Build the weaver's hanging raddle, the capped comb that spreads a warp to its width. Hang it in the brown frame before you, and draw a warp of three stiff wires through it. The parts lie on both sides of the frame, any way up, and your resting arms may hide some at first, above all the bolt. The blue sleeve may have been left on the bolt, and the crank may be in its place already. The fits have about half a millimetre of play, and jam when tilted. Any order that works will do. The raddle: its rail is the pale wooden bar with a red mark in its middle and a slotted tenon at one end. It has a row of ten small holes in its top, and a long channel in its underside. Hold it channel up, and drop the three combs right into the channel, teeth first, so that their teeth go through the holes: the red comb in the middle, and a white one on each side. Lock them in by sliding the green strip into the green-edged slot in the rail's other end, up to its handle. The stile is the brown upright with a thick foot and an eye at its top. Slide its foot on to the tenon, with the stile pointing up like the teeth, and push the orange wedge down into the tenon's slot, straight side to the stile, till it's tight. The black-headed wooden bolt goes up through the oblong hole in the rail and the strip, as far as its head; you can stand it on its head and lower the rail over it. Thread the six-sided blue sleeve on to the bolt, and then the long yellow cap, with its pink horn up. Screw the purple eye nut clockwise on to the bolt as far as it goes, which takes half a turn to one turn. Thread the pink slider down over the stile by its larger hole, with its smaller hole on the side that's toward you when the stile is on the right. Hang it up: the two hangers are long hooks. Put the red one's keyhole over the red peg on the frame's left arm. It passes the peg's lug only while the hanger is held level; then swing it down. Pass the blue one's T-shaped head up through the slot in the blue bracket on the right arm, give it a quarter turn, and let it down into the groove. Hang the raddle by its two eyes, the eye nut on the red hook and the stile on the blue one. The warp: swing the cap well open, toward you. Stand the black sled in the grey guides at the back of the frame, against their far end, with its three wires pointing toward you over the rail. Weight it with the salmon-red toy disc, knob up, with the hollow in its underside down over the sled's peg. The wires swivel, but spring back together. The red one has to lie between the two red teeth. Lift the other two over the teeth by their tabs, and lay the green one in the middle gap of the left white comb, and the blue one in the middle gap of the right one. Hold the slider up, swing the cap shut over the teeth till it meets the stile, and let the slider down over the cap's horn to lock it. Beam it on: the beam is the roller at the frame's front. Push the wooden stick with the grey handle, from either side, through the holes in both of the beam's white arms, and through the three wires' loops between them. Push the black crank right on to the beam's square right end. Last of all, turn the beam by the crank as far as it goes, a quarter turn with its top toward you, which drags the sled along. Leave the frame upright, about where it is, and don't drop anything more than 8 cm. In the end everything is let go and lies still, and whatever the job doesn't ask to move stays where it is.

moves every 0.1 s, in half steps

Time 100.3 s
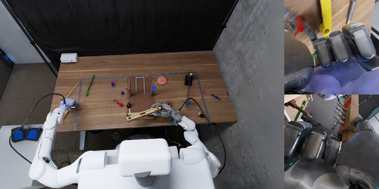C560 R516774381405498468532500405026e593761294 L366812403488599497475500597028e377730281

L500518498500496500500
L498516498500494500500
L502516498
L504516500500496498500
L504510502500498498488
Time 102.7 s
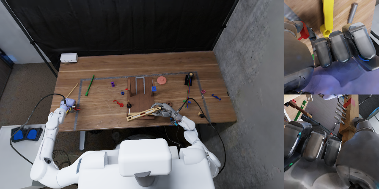C560 R516774381405498468532500405026e593761294 L366811402489599496471501596007e378731281

L498474502
L498490502
hold
hold
L515502513502486502495
L533502526506470502495
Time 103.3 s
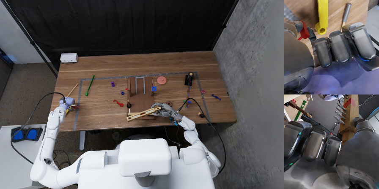C560 R516774381405498468532500405026e593761294 L366809404488599496463499593007e379732280

L556506533506466500495
L558504535506466500495
L541500524504480500495
L539504520504484500495
L529502519504478502495
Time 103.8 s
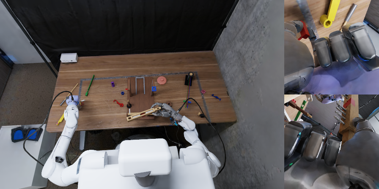C560 R516774381405498468532500405026e593761294 L374810410487599497441494581007e385743284

L541506520504480498495
L527504513502490498495
L521502511502490500495
L515500511502488502495
L523504511502490500495
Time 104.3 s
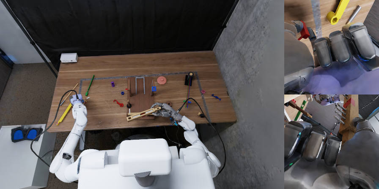C560 R516774381405498468532500405026e593761294 L380810414486599498432492573007e391749290

L519504511502490500495
L517504511500490500495
L516504509500490500495
L512502509502492500495
L508504504
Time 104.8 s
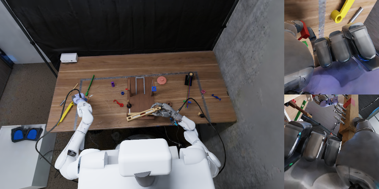C560 R516774381405498468532500405026e593761294 L383811416486599498426491567007e394752294

L504502500
hold
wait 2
L502510500
L502516500
L502520498
